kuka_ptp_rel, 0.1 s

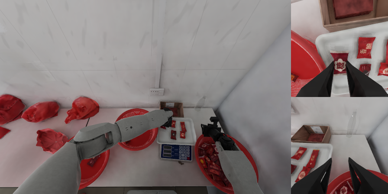R joints 17 -18 -6 102 -17 -31 2, 528 -367 182, 82 0 -57, 0 -100 0, 45. L joints 49 16 -84 -72 115 36 -59, 567 -79 119, 19 -5 -98, -22 -98 1, 30. Torso joints -113. Base. Camera 159 61 912, 66 0 -75, 0 -100 0

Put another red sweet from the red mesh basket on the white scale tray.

R: GRIP(45.5)
L: PTP_REL {A1 1.44, A2 -0.74, A3 -1.41, A4 1.11, A5 1.77, A6 0.00, A7 0.71}
L: GRIP(23.9)
